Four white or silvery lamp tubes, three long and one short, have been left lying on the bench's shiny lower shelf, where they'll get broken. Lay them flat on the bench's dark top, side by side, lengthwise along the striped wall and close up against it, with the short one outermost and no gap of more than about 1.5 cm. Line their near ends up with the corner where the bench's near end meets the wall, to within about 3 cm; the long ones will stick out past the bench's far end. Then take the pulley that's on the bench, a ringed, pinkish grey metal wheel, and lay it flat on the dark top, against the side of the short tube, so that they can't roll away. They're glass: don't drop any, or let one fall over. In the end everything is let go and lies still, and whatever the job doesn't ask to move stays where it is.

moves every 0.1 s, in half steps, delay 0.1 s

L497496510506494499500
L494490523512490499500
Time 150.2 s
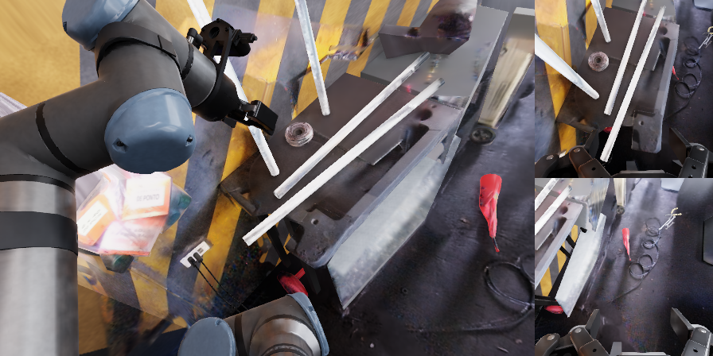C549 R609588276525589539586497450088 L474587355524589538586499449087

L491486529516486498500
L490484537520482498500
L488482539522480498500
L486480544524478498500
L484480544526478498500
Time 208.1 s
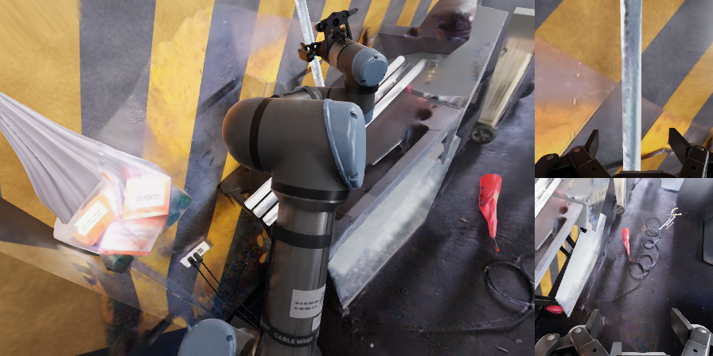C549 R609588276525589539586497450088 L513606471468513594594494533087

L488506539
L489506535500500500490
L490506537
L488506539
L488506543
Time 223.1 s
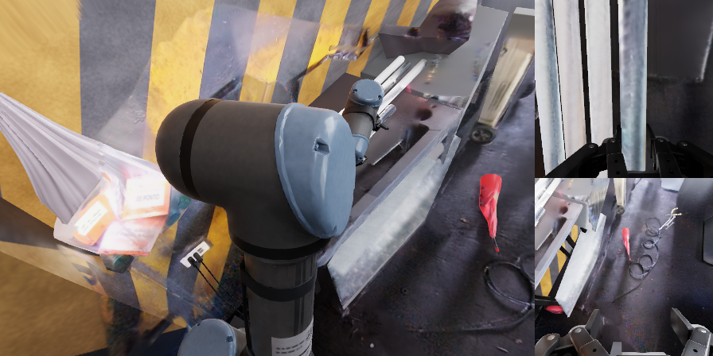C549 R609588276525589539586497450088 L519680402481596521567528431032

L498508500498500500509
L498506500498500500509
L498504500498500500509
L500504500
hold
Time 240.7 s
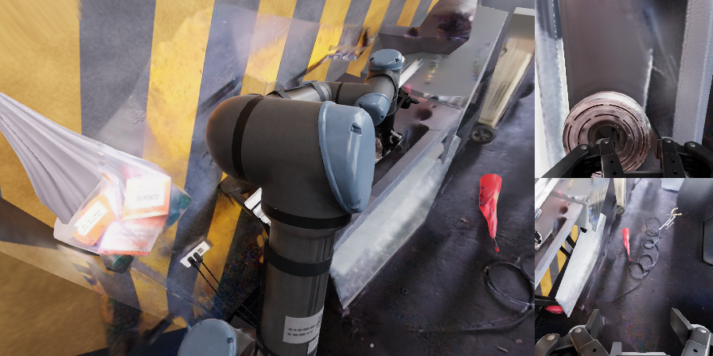C549 R609588276525589539586497450088 L549679407500600499570499428044

L471500531
L469500533
L473498529
L473498529
L471498531
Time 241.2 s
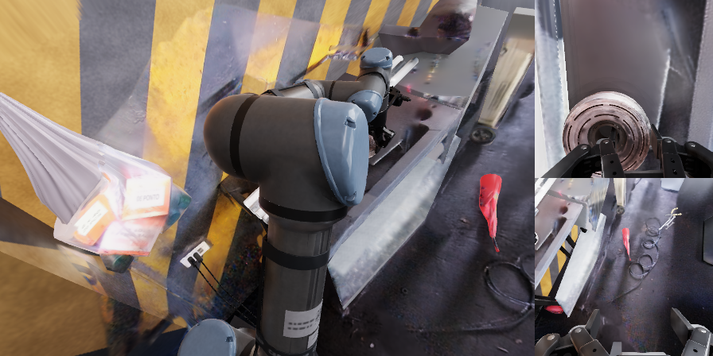C549 R609588276525589539586497450088 L545679412500600499570499428044

L469498533
L473500529
L471500529
L471500531
L467498533
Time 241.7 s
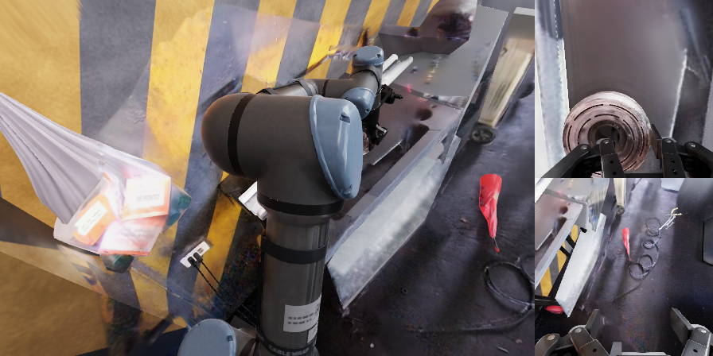C549 R609588276525589539586497450088 L541679416500600499570499428044

L473498529
L471498531
L471498531
L469500533
L473500529
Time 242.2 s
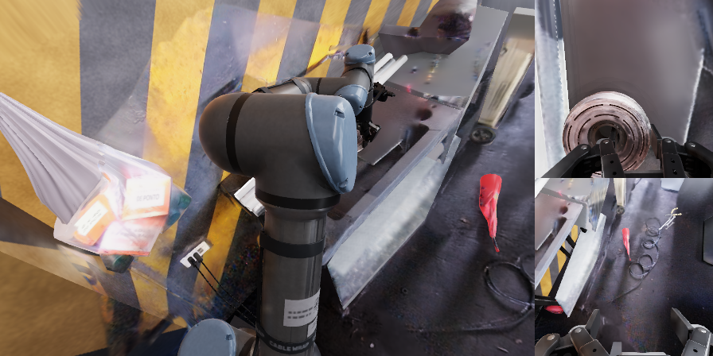C549 R609588276525589539586497450088 L537679420500600499570499428044

L471500529
L471500531
L467498533
L473498529
L471498529
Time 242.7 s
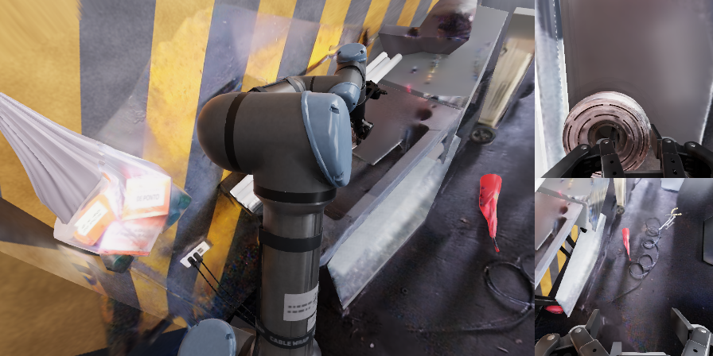C549 R609588276525589539586497450088 L533679424500600499570499428044

L473498529
L471498529
L473500529
L474500527
L474500527
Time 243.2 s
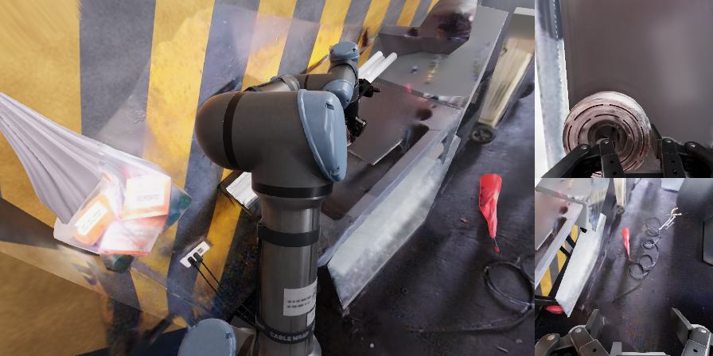C549 R609588276525589539586497450088 L529679428500600499570499428044

L476498524
L478498522
L480498520
L482498518
L485500515
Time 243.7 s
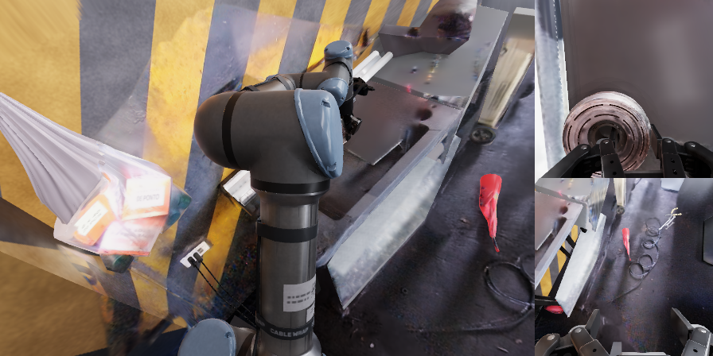C549 R609588276525589539586497450088 L526679432500600499570499428044

L485500515
L487500513
L487498513
L489498511
L489498511
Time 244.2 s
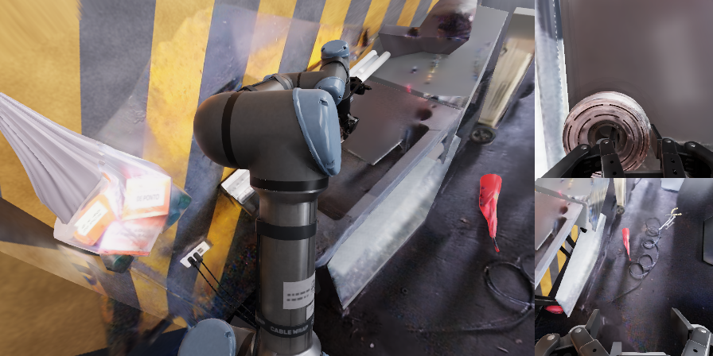C549 R609588276525589539586497450088 L524679433500600499570499428044

L491498509
L491500509
L491500509
L491500509
L491498509
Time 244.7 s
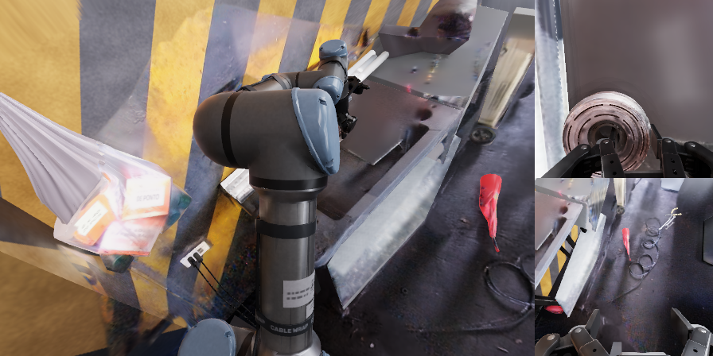C549 R609588276525589539586497450088 L523679435500600499570499428044

L491498509
L493498509
L493498509
L493498509
L493500509
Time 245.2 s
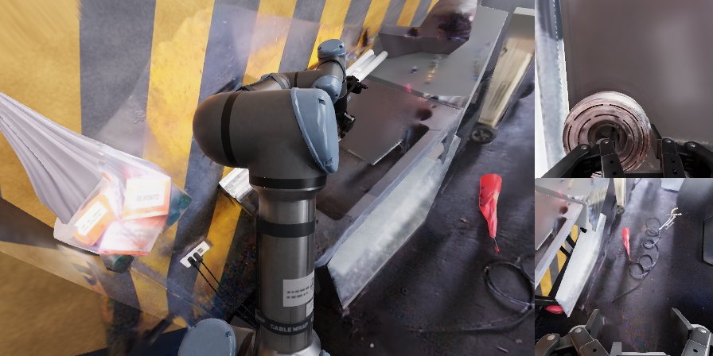C549 R609588276525589539586497450088 L522679436500600499570499428044

L493500507
L493500507
L494500505
L494498505
L496498502
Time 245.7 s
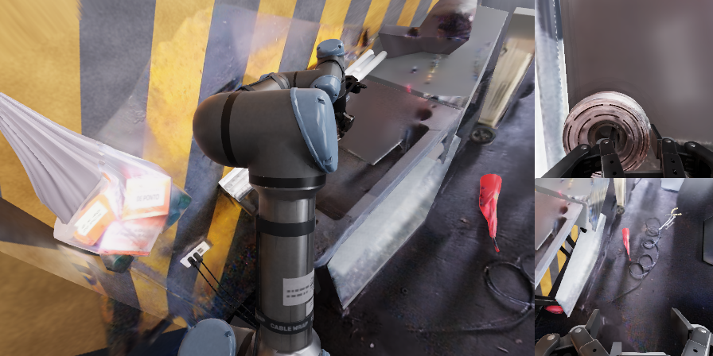C549 R609588276525589539586497450088 L521679436500600499570499428044

L496498502
hold
hold
hold
hold
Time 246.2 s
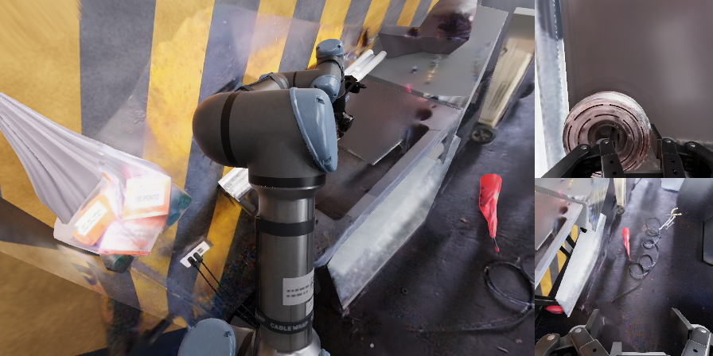C549 R609588276525589539586497450088 L521679437500600499570499428044

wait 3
L500500502
L498500502
L498500504
L496500504
L494500505
L494502505
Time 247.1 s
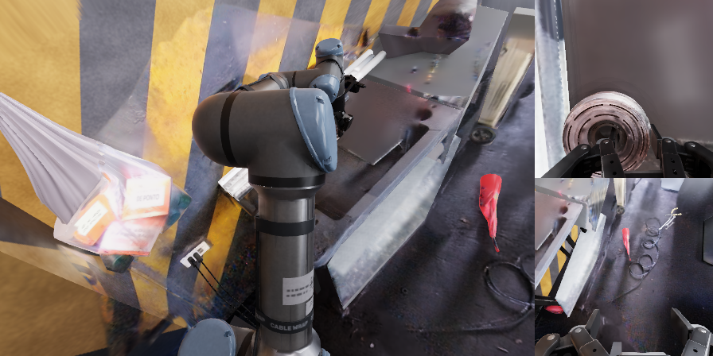C549 R609588276525589539586497450088 L520679437500600500570500428044

L494502505
L494504505
L494504505
L494504505
L494504505
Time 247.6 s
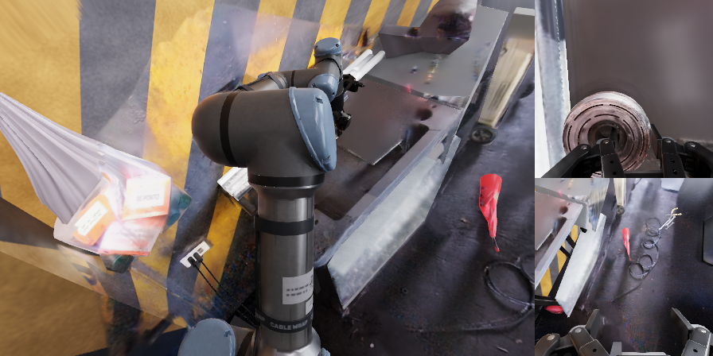C549 R609588276525589539586497450088 L520679438500600500570500428044

L492504505
L493504507
L493504507
L493506507
L500500500
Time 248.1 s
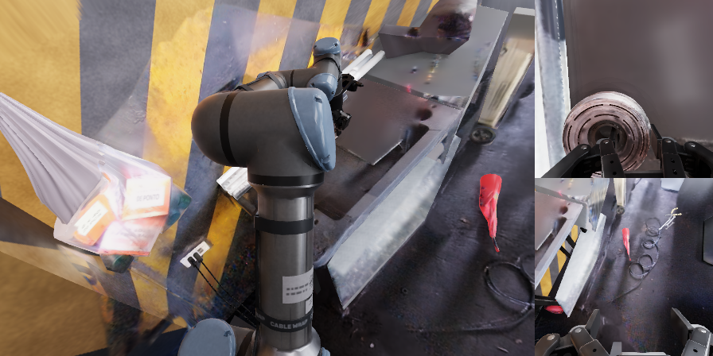C549 R609588276525589539586497450088 L519679439500600500569500428044

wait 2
L502500496
L502500496
L502502496
L502504496
L502504498
L502504498
hold
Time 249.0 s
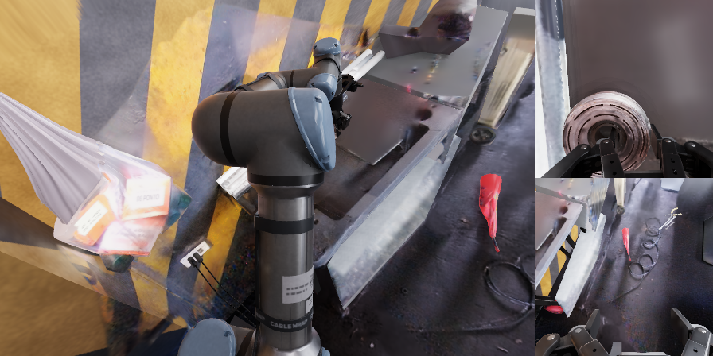C549 R609588276525589539586497450088 L519679438500600499570500428044

hold
hold
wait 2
L502502498500500500514
L502500500500500500511
L502500500500500500511
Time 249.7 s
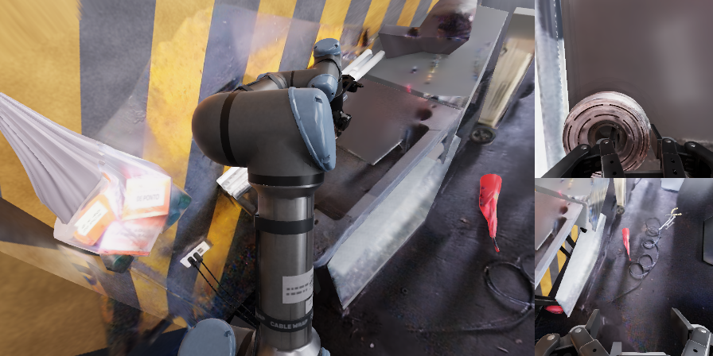C549 R609588276525589539586497450088 L519679438500600500570500428044

L500500500500500500511
L500500500500500500511
hold
hold
hold
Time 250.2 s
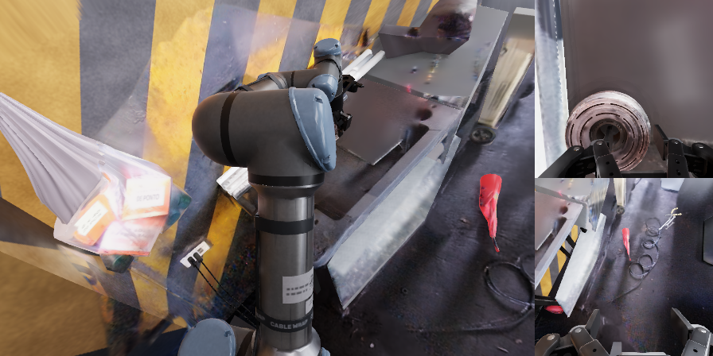C549 R609588276525589539586497450088 L519679438500600500570500428055

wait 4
L500470500
L500440500
L500400502
L500370502
L500352500
L500342500
L500346500500500500532
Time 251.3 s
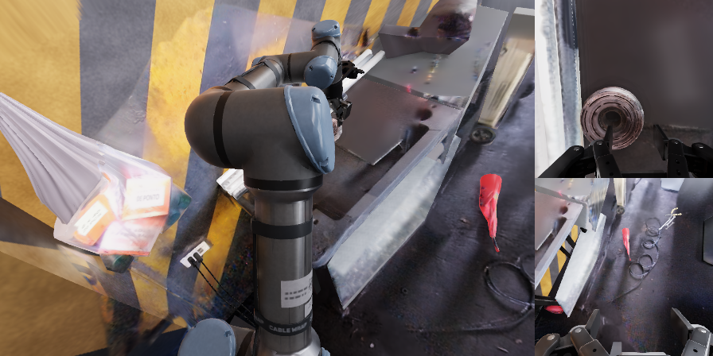C549 R609588276525589539586497450088 L519665438500600499570500428055

L500354500500500500532
L500392500500500500532
L500428498500500500532
L500458498500500500522
L500478500500500500507
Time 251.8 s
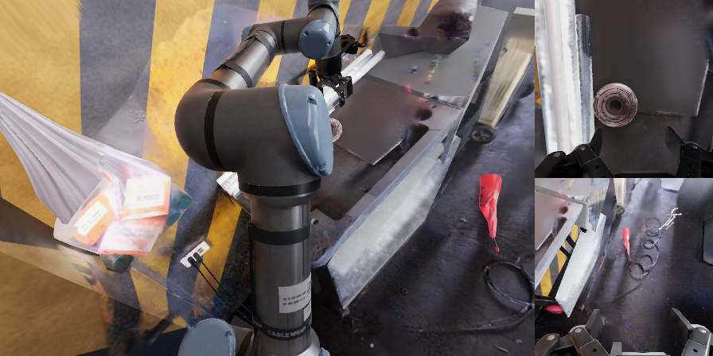C549 R609588276525589539586497450088 L519646438500600499570499428084

L500490500
L500494500
hold
hold
hold
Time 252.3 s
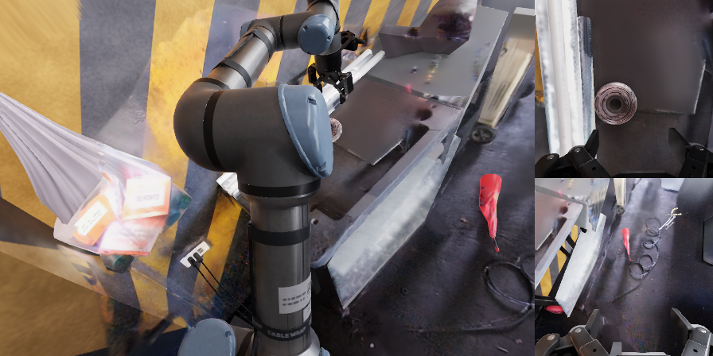C549 R609588276525589539586497450088 L519644438500600499570499428087

hold
hold
hold
hold
hold
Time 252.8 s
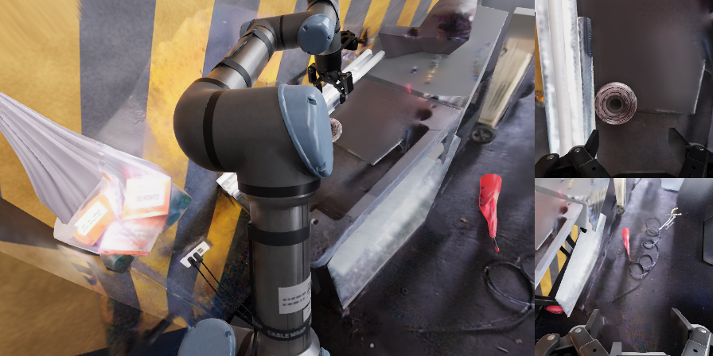C549 R609588276525589539586497450088 L519644438500600499570499428087

hold
hold
hold
hold
hold
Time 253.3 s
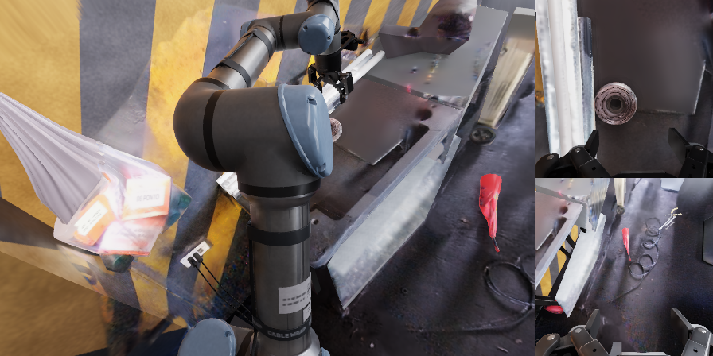C549 R609588276525589539586497450088 L519644438500600499570500428087

hold
hold
hold
hold
hold
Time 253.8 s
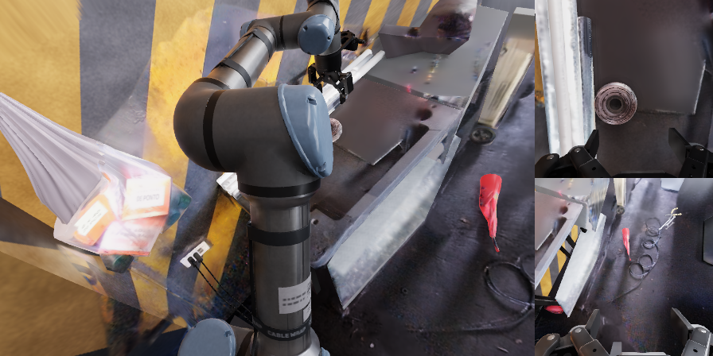C549 R609588276525589539586497450088 L519644438500600499570500428087

done
